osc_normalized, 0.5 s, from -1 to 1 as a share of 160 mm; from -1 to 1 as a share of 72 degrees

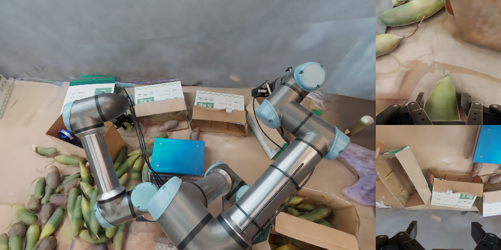R 377 -267 629, 50 1 -86, -2 100 0, 88. L 544 491 32, -20 -42 -89, -18 91 -39, 65. Camera -160 30 1272, 51 3 -86, 4 -100 -1

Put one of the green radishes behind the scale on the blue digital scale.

[0.000, 0.000, 0.000, 0.000, 0.000, 0.000, -1.00, -0.019, 0.004, 0.022, 0.013, 0.002, 0.003, 0.73]
